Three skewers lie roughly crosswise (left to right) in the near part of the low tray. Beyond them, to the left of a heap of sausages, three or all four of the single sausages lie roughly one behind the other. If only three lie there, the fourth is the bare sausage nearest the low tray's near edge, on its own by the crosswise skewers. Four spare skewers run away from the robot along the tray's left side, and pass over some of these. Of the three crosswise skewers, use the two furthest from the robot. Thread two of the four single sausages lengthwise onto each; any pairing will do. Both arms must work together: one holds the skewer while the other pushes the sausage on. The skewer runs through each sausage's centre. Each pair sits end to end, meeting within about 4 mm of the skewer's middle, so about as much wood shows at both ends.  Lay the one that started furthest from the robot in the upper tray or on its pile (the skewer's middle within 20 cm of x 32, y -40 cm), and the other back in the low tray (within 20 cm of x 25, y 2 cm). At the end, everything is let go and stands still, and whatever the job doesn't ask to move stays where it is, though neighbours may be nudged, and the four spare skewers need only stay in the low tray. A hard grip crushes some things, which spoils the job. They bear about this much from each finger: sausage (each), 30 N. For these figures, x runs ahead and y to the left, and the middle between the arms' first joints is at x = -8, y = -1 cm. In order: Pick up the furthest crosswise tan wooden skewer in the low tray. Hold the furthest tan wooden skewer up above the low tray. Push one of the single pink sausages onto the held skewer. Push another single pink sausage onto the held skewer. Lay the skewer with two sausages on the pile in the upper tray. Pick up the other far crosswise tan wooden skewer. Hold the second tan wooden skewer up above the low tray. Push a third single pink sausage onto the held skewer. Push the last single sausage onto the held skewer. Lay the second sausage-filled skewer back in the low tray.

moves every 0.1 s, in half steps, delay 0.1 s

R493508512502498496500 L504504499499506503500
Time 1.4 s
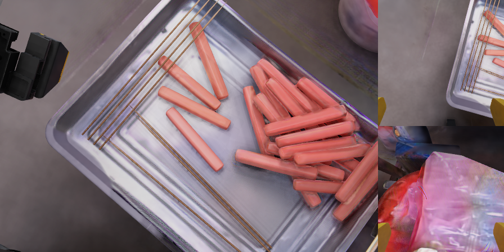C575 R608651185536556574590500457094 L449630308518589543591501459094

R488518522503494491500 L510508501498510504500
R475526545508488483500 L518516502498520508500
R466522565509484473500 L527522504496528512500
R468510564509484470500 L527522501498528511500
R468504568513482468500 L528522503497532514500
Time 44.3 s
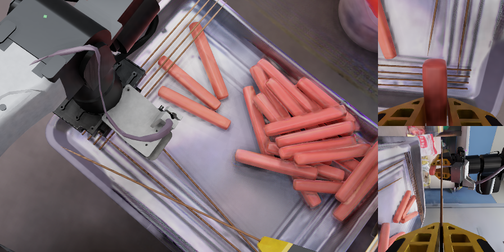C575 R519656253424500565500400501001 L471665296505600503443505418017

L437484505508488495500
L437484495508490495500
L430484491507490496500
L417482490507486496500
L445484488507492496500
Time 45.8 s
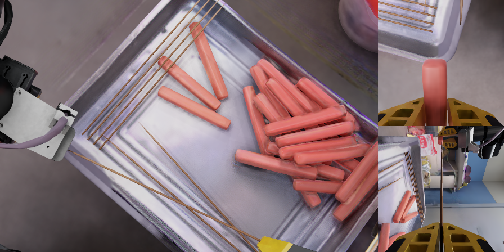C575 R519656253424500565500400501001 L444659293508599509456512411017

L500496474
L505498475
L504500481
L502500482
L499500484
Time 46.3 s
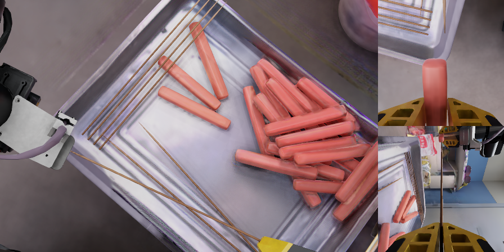C575 R519656253424500565500400501001 L444658291509599510455513411017

L499500484
L499500484
L499500484
L500500488
L500500493
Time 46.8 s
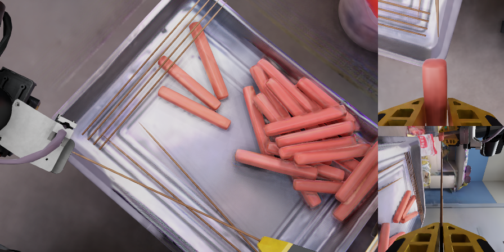C575 R519656253424500565500400501001 L444658290509599510456513411017

hold
hold
hold
hold
L503498498
L507496496
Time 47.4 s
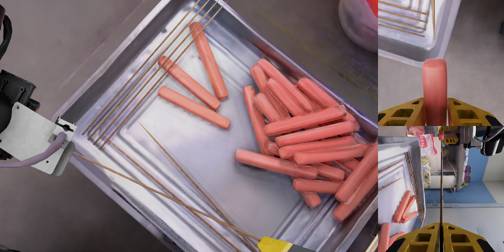C575 R519656253424500565500400501001 L445658289509599510457513411017

L510496493
L513496494
L509496496
L509498496
L509498496
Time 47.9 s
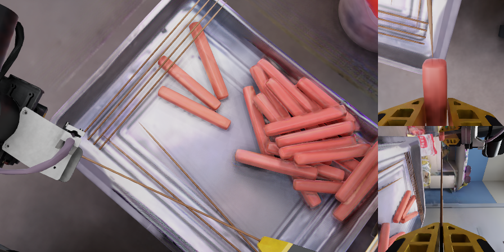C575 R519656253424500565500400501001 L447658287509599509456513411017

L508500497
L506500498
L508500497
hold
hold
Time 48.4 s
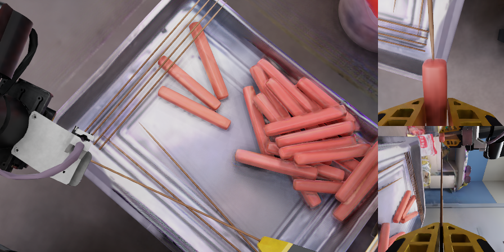C575 R519656253424500565500400501001 L450658286510599509456513411017

L495500503
L495500503
L495500503
L497500502
hold
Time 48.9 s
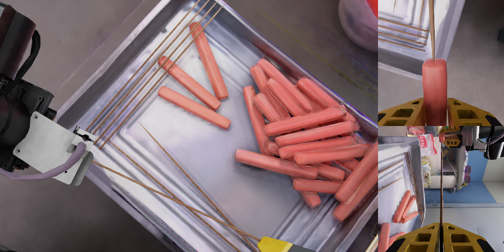C575 R519656253424500565500400501001 L450658286509599510457512411017

hold
hold
hold
L503500498
L508500497
L518500491
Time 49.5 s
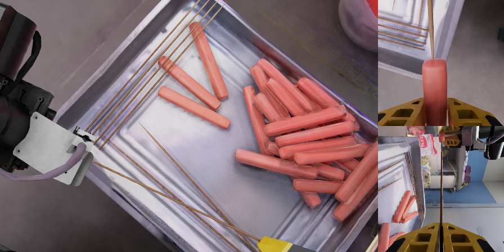C575 R519656253424500565500400501001 L450658286508599510456512411017

L527500487
L538500482
L545500478
L555500474500492500500
L562498474500490500500
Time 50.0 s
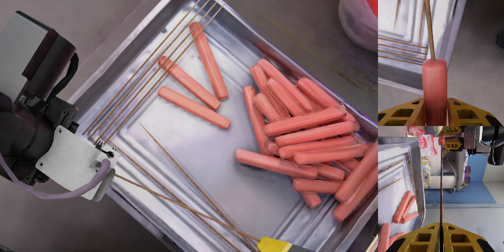C575 R519656253424500565500400501001 L457658282506599511454512412017

L575498468497492495500
L589498464493494490500
R496500498 L604496458490496485500
R493498497 L611492454488498482500
R490498495500494500500 L621490448485502477500
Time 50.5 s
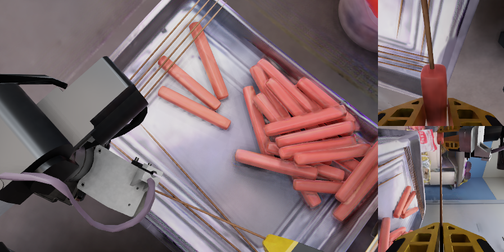C575 R520656254427501568500400501001 L465658279496598518457515411017

R486498493500492500500 L624490441480504473500
R483498492501490502500 L605490446478504474500
R485496491503490501500 L590490451480504477500
R486500493498492501500 L584490453481506479500
R487504492495492503500 L579494456481506481500
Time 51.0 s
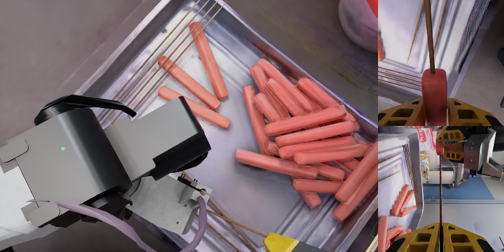C575 R520656254427500568500400500001 L479658273499598518458516411017

R487500492498494501500 L570494461482506483500
R488496493502494499500 L564492466485506484500
R491496494 L557492470487506484500
R492498495 L554492472489506486500
R495498496 L550492474488504489500
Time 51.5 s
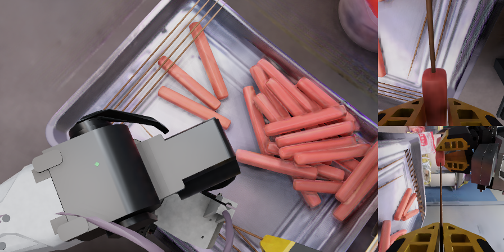C575 R519656254425501567501400502001 L485658270502599516458515410017

R496498498 L550492477488504489500
L546494479489504490500
L542496480491504489500
L537494483491504489500
L533494485492504491500
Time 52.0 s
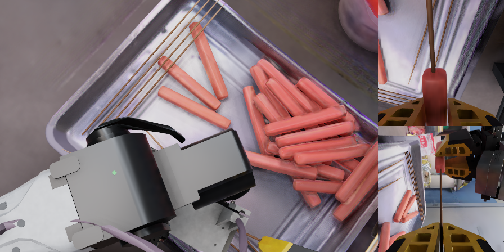C575 R519656253425501566500400501001 L488658268503599515458515411017

L532494486490504492500
L532494486492504491500
L530494488492504491500
L528494489492504491500
L525496491492504491500
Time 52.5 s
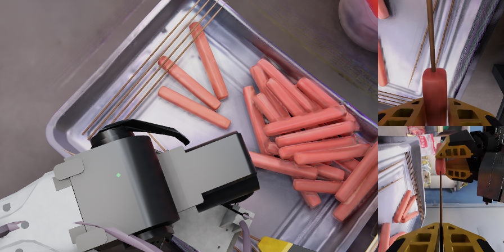C575 R519656253424501565500400501001 L489658267504599514457515411017

L517498494494502494500
L509498496
L506498498
hold
hold
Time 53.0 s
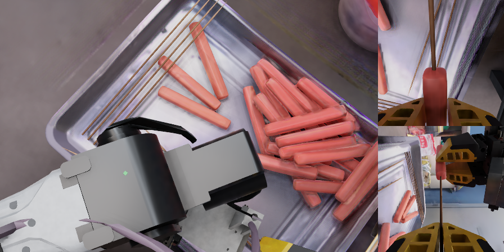C575 R519656253424501565500400501001 L492658266507599511457513410017

hold
hold
L498498501500500500520
L498500501500500500520
L495500503503500501510
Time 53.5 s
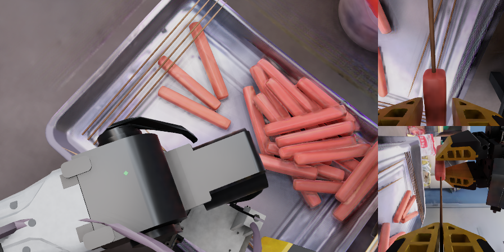C575 R519656253424501565500400501001 L493658265508599509457512411030

L493500507
L493502507
L493500507
L493494507
L493486507
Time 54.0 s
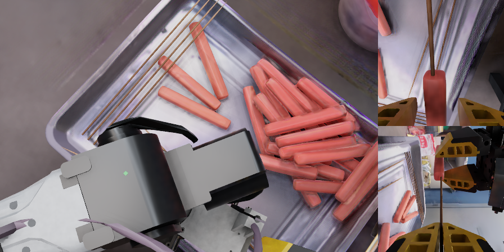C575 R519656253424501565500400501001 L493658265509599509457512411036

L494464506501500497500
L498446508498500494500
L506444524497500492500
L512450540497498495500
L519472559
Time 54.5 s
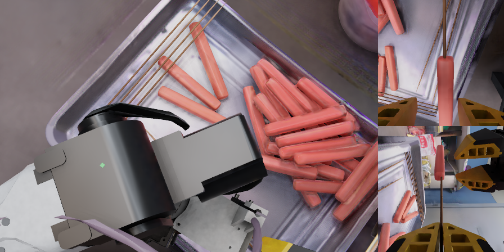C575 R519656253424501565500400501001 L494649267512599510457515411036

L524490570
L520500563
L518518560493504504495
L519530562492506503495
L515534557492504505500
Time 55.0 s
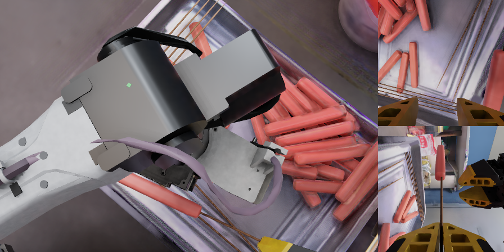C575 R519656253424501565500400501001 L498648281512599510458514410033

L516548554492504505500
L518556550491506504500
L514562548490504507500
L509572544487504509500
L510574541488504510500
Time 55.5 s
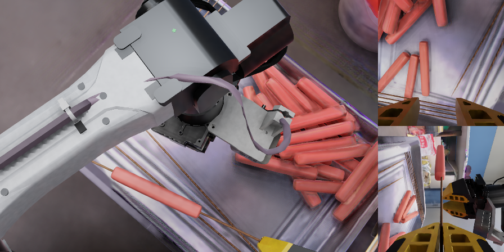C575 R519656253424501565500400501001 L502659293507600505455508411031

L507568536488504508500
L503554527490502507500
L500546522491502504500
L499542517491500504500
L497542514491500504500
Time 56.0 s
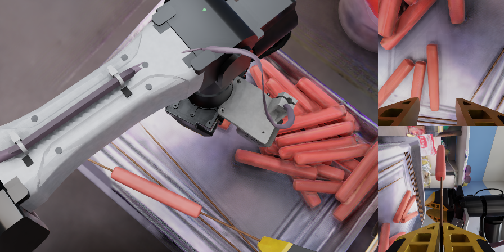C575 R519656253424500565500400501001 L504668299503600502452504412031

L497540509492500505500
L495536508492498505500
L493536507492498505500
L493532507493498504500
L492530505492498503500
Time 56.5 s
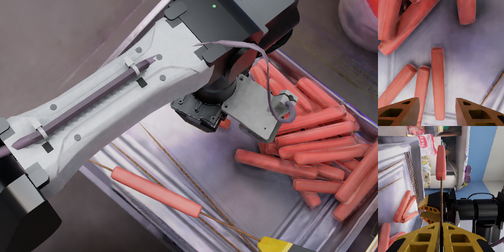C575 R519656253424500565500400501001 L505672301502600501451502413031

L489534502493498504500
L487536502492496505500
L484534498490496507500
L486528497490496507500
L486526497492496505500
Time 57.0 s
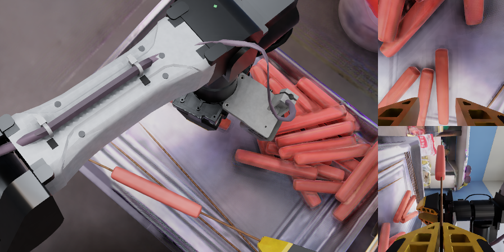C575 R519656253424500565500400501001 L506674302503600502451503413031

L486524497492496505500
L486524497492496505500
L489520498492498503500
L493512497
L498504497
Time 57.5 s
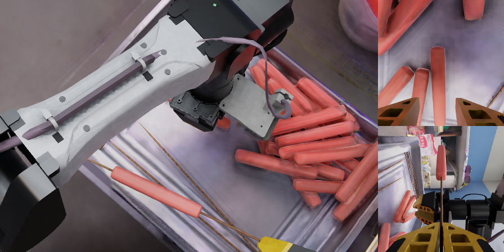C575 R519656253424500565500400501001 L504677302500600498453498412031

hold
hold
hold
hold
L497508499
L494514499
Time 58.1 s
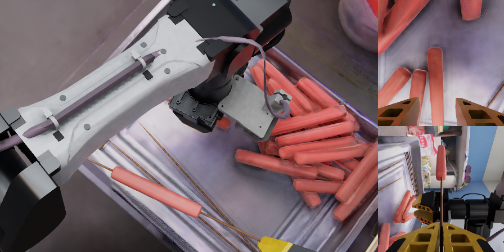C575 R519656253424500565500400501001 L504678301501600497452498412031

L490522495501498502500
L490524495
L491520497
L494512499
L496502501
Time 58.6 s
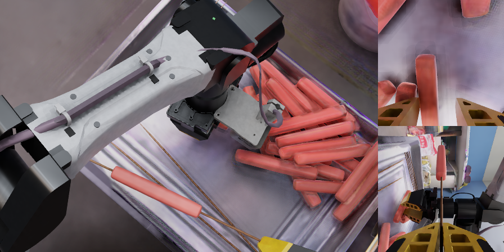C575 R519656253424500565500400501001 L503685300499600496452496412031

L496504501
L496504501
L496504501
L493504497
L493504493
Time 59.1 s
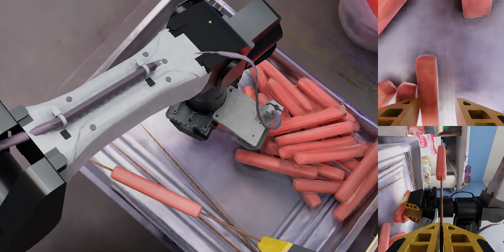C575 R519656253424500565500400501001 L503685300501600497452498412031

L489504486
L485504481
L485500477
L486494475
L490486478503496498500
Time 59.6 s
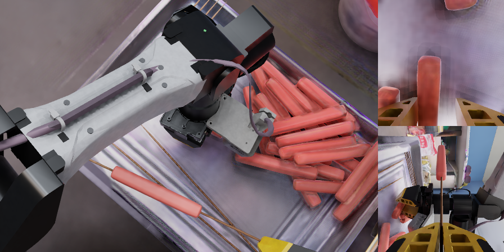C575 R519656253424500565500400501001 L500688298500600496452496412031

L490484478
L496484483
L501486487
L506488494
L507492500
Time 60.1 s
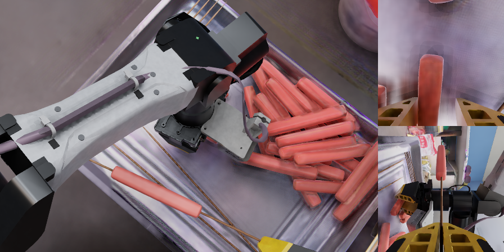C575 R519656253424500565500400501001 L499688296500600496454496412031

L508492502
L509494503
L512496507
L512496507
L513496506
L513496506503500498495
L513496506503500498495
L510494505503500498494
L509494503503500498494
L509494503503500501494
L507496503503500501494
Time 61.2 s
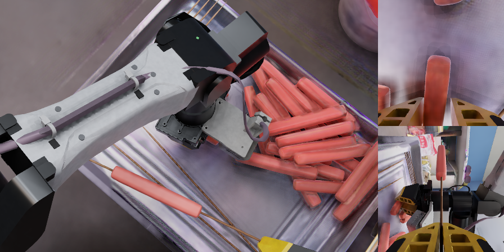C575 R519656253424500565500400501001 L499688297501600497454497411020

L507494503502500499494
L503494501502500499494
L503494501502500499495
L503496501
L503496501
